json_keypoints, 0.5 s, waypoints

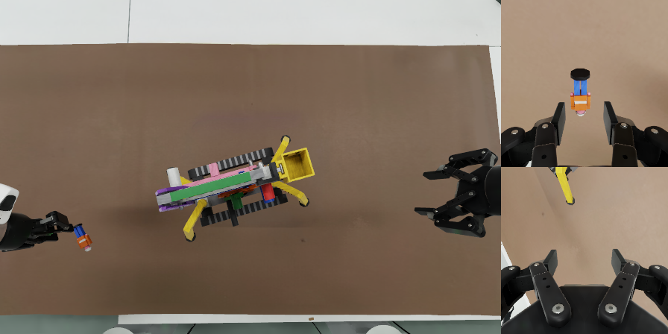R 467 -330 263, -2 33 -94, 90 -41 -16, 71. L 374 478 82, -16 -13 -98, 48 -88 3, 42. Camera 462 0 748, 11 0 -99, 0 -100 0
{"right": {"points": [469.5, -369.9, 376.7, 426.1, -311.7, 270.9, 507.8, -349.1, 256.0]}, "left": {"points": [393.4, 492.8, 199.9, 389.3, 450.5, 83.5, 359.3, 505.0, 81.4]}}

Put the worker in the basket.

{"right": {"points": [472.6, -369.0, 375.3, 428.9, -311.1, 269.5, 510.3, -348.4, 254.4]}, "left": {"points": [396.3, 495.1, 182.0, 389.6, 456.5, 64.5, 360.1, 510.9, 64.6]}}
